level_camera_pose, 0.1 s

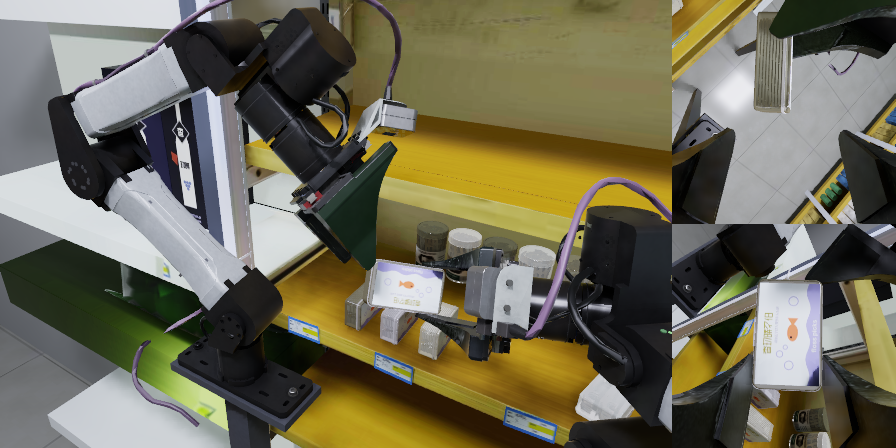R 103 302 468, -93 7 36, 12 -87 48, 52. L 21 254 473, 67 73 -16, 23 -41 -88, 87. Camera 499, 0 43 90, 100 0 0
R526576367407507536512413548052 L505563368567573484523459412087

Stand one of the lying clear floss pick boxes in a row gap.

R525574366406505533511411545041
